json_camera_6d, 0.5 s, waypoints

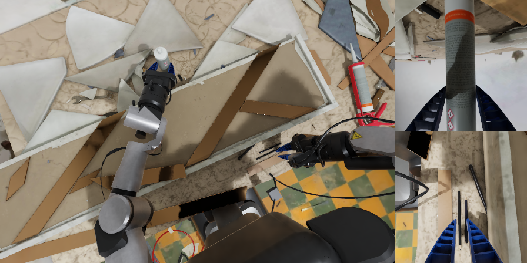R 338 88 698, -45 21 86, -41 -91 1, 17. L -133 -266 676, 9 -86 51, -100 -10 1, 47. Camera 795, 0 -10 -100
{"right": {"position": [0.338, 0.088, 0.698], "rotation": [-0.793, 0.345, -0.502, -0.406, -0.914, 0.014], "gripper": 0.017}, "left": {"position": [-0.133, -0.266, 0.676], "rotation": [-0.040, 0.509, 0.860, -0.995, -0.096, 0.011], "gripper": 0.047}}

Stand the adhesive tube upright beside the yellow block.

{"right": {"position": [0.338, 0.088, 0.698], "rotation": [-0.793, 0.346, -0.502, -0.407, -0.913, 0.013], "gripper": 0.016}, "left": {"position": [-0.134, -0.266, 0.676], "rotation": [-0.036, 0.507, 0.861, -0.995, -0.096, 0.015], "gripper": 0.080}}
